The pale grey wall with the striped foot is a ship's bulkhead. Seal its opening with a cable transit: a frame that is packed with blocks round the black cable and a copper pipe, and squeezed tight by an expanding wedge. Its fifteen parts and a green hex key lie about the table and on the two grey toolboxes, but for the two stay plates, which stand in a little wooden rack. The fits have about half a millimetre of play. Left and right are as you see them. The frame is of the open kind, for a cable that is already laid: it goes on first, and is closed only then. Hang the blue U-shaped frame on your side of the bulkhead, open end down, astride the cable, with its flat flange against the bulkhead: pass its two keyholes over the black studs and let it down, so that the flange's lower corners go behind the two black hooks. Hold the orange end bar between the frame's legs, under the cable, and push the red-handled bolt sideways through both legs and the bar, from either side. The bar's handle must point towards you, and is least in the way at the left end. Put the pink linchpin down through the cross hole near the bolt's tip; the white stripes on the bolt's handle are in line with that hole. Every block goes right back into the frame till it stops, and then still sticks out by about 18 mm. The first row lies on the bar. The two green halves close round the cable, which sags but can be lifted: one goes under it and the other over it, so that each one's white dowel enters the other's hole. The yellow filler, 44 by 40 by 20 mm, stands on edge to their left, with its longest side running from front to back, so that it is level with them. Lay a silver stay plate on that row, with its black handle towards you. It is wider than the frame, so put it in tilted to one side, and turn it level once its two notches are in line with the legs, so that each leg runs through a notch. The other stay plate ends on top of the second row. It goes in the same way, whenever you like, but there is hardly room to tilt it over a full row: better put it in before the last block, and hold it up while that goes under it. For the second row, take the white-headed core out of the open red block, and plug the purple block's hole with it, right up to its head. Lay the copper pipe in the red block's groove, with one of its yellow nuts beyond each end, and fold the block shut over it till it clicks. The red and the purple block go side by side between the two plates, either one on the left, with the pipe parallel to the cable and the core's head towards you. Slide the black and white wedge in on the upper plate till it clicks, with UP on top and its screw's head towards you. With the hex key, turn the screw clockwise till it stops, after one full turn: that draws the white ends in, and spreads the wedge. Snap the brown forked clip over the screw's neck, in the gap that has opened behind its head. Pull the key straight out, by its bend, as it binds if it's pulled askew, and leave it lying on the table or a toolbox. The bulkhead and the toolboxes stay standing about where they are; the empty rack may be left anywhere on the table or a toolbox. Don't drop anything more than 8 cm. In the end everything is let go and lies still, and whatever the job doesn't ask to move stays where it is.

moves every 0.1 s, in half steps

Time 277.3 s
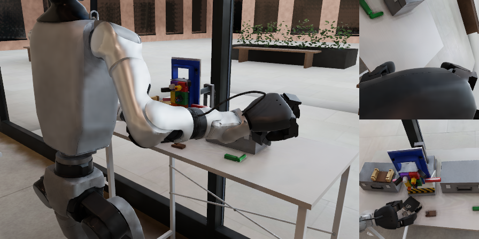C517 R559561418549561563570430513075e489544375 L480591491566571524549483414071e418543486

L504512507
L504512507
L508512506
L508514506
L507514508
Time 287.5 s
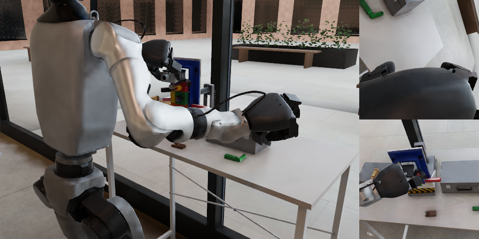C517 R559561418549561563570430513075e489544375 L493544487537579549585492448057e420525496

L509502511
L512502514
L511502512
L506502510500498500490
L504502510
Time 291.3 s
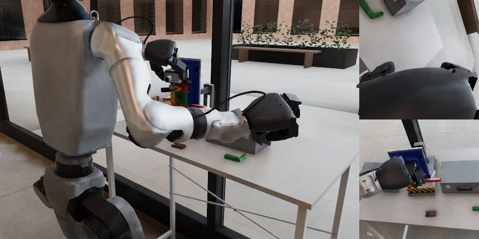C517 R559561418549561563570430513076e489544375 L496544489535585540584490447058e422524497

L501494504487502503490
L504496502491502502490
L508496501
L507496502
L500500500500500500490
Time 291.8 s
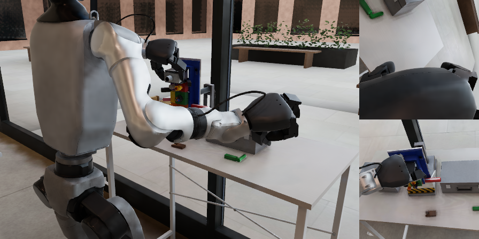C517 R559561418549561563570430513076e489544375 L496544489533587536584490447058e423523497

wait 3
L500498500
L496498498
L496494501487502503490
L496492501473504508490
L498492501474504507490
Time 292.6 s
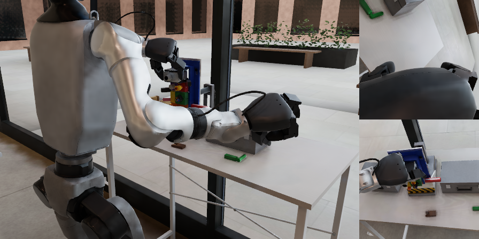C517 R559561418549561563570430513076e489544375 L495544489532589532584489446058e422522497

L500494500484502503490
hold
hold
hold
hold
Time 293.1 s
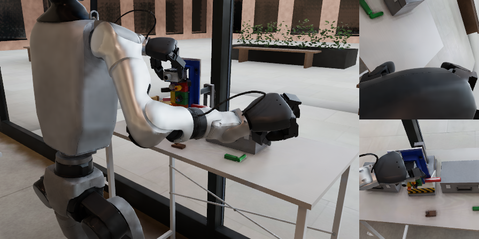C517 R559561418549561563570430513076e489544375 L495543489530592526583488446058e422522497

hold
hold
L499498498498498501490
L496500495501498504490
L497500497
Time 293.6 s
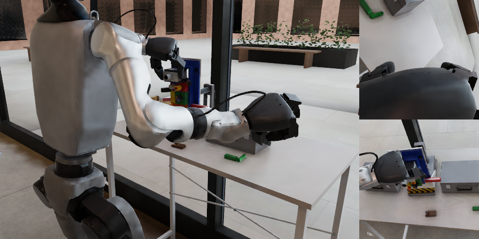C517 R559561418549561563570430513076e489544375 L495543489529592525584487447058e422521497

hold
hold
hold
hold
hold
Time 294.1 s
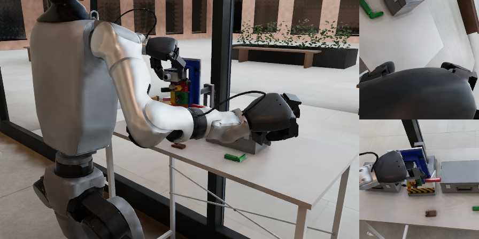C517 R559561418549561563570430513076e489544375 L495543489528592525584488448058e422521497

hold
R477498520502492490500
R453496541504484480500
R423492570506472471500
R405490588507464465500
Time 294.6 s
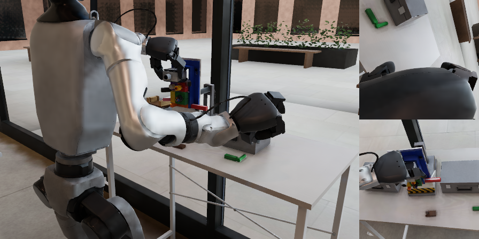C517 R553561423550555567563424516076e486545375 L494543489528592526584489448058e422521497

R393488596507460459500
R388488597507460459500
R386490597507460459500
R386488597507460459500
R383490597507460459500
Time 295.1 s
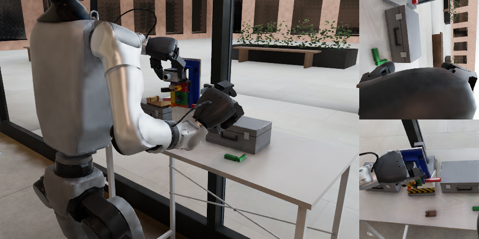C517 R531557443543536583531408525076e482550379 L494543489528592526584489447058e422521497

R383494594506460461500
R382496593504460462500
R380496591504460462500
R380496591506460461500
R378496591506458461500
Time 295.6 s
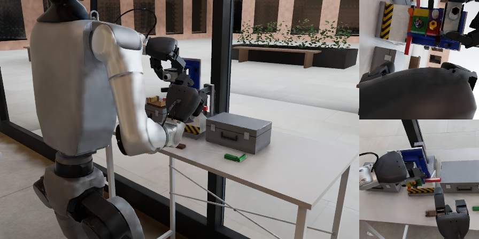C517 R508554462527521594495403523076e482555389 L494543488528592526584489447058e422521497

R384498586504458459500
R387498580503456458500
R426500564502468469500
R461504550501480483500
R484506527500490494500
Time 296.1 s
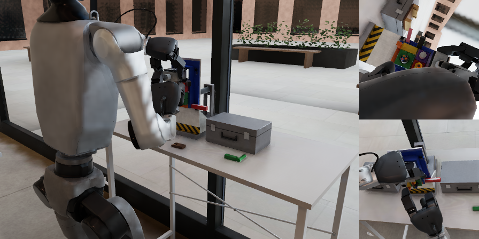C517 R492553478509514599464408516076e485557401 L494543488528592526584489447058e422521497

R488504513500494500500
R487500506501494502500
R486496505
R487496506
R487496506
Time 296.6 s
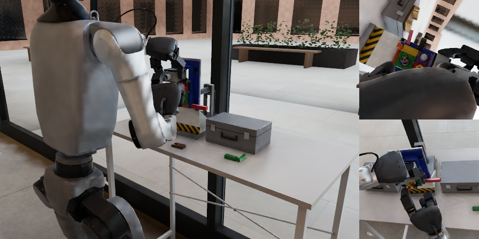C517 R491554479507514599463408516076e485557403 L494543488528592526584489447058e422521497

R490496504
R494498502
hold
hold
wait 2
R503500503
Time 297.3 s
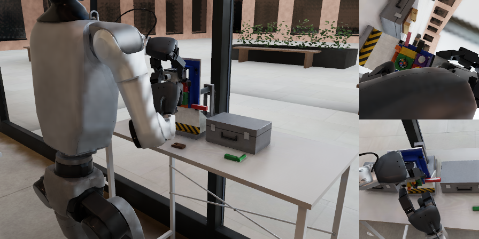C517 R490553480506513599463408515076e485557403 L494543488528592526584489447058e422521497

R507500508 L502500499
R508502509
R509502508
R511502506
R512502508
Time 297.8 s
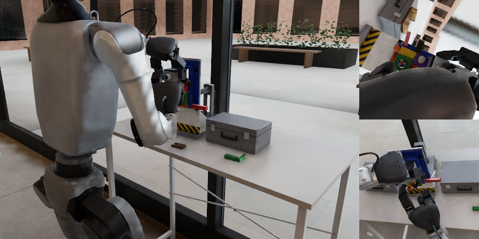C517 R491553481505513599462408514076e486557405 L495543488528592526584489447058e423521497

R510502505
R510502502
R510500502
R510500502
R510500502
R510500502
R508500501
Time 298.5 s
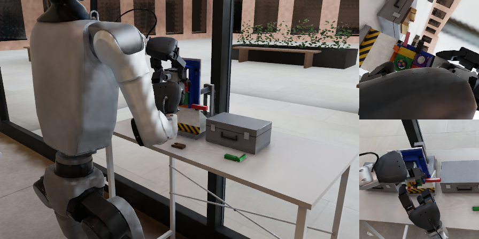C517 R491553482504512599462408513076e486556406 L495543489528592526584489447058e423521497

R508500501
R500500500500500500500
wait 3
R504500502 L501500502
R505500503 L504500502
R507500505 L505500503
R508500506 L507500505
R508500506 L505500506
R500500500 L500500500500500500490
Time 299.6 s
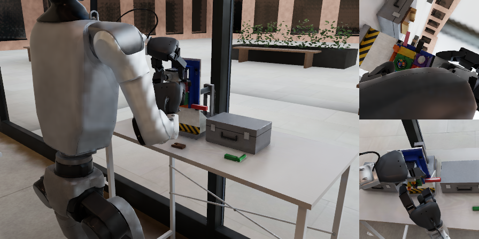C517 R492553482503512599462408512076e487556406 L495543489528592526584490446058e423521497

R500500500500500500500 L500500500
hold
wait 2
L500500500
R503500503 L499500498
R503500503 L497500497
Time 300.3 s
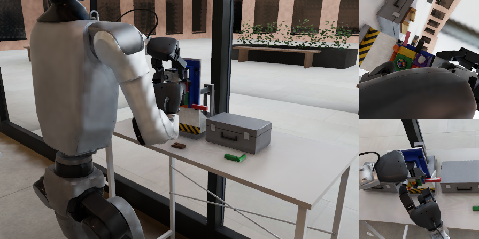C517 R492554482503512599462408512076e487556406 L495543489528592526584490447058e423521497

R504500505 L497498497
R504500505 L495498497
R504500505 L495500497
R507500505 L495498494
R507500505 L495500494
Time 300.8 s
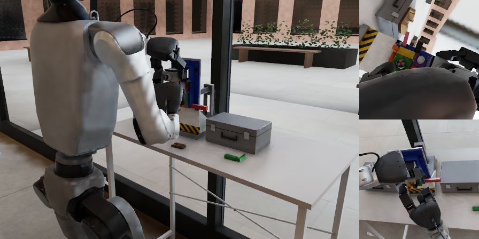C517 R492553482502511599462408511076e487556407 L495543488528592527584490447058e423521497

R507502505 L496500495
R505502503 L497500497
R505502503
R507502502 L497500497
R507502502 L497500497
R505502503 L497500497
R505502503 L497500497
R505502503 L497500497
R508502503 L499500498
R510502505 L500500500
R511502506 L501500502
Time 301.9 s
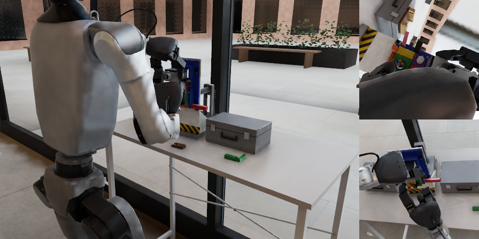C517 R492553483502510599462408510076e487556407 L495543488528592527584490447058e423521497

R511502506 L501502502
R511504506 L501502502
R511504506 L503500503
R511502509 L503500503
R511502509 L503500503
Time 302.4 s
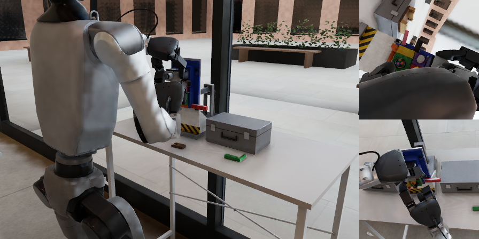C517 R493553484502510599461408510076e488556408 L495543489528592527584490447058e423521497

R511504506 L503502503
R509504508 L503502503
R510504505
R507504505
R507504502
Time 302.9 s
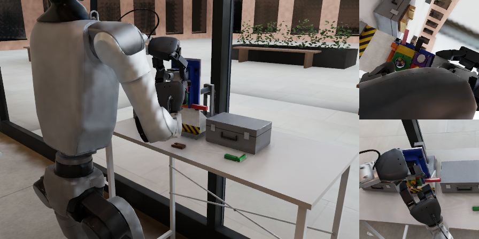C517 R493553484502510599462408510076e488556409 L496543490528592527584489447058e424521497

R507504502 L497502497
R507504502 L497502497
R505502503 L497502497
R504502502 L497502497
R506504500 L497502497
R510504505 L500502500
R511502509 L503502503
R512504511 L505502506
R512504511 L505504506
R512504511 L505504506
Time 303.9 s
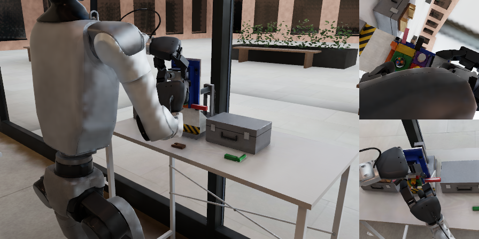C517 R494553486502510599462408510076e488555411 L497543491528592527584490447058e425520497

R515504511 L505504506
R513504512 L507502508
R512504511 L507502508
R512504511 L505502506
R512502511 L505504506
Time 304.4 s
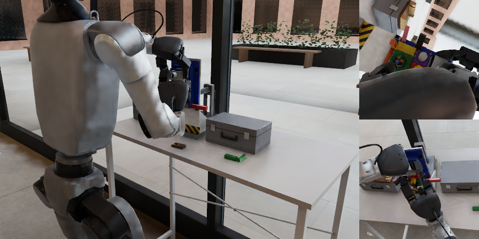C517 R496553488502511599462408511076e489555413 L499543494528592527584490447058e426520497

R511504506 L503502503
R508504503
R508504503
R507502502
R507502502
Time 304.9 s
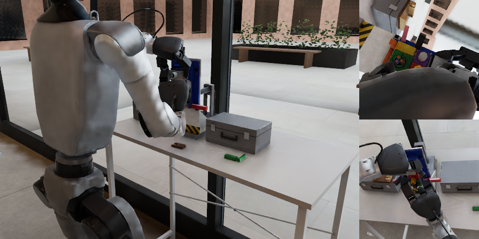C517 R496553488502510599462408510076e489554414 L499543494528592527584490447058e427519497

R507502502
R505502503
R505502503
R505502503
R505502503 L499504498498500501518
R507502502 L499502498498500501518
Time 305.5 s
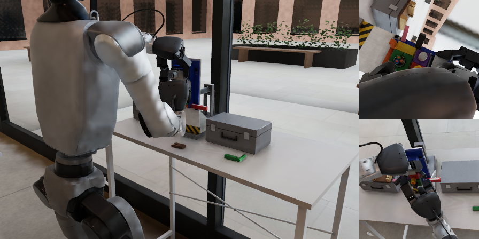C517 R496553488502510599462408510076e489554414 L499543494528592526584490447059e427519497

R507502502 L499502498500500500516
R505502503 L500502500501500502510
R505504503 L500502503501500502507
R505504503 L498502504501498502506
R505504503 L498500504500498500505
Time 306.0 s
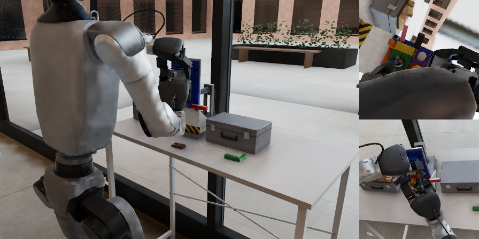C517 R496553489502510600462408510076e489554414 L499544493528593526584490446066e427520497

R507506502 L500498506502498499505
R507506502 L500498503502500499505
R499504496497502500500 L497488500502498499505
R494504490499500498500 L496476498
R486504481 L492464494
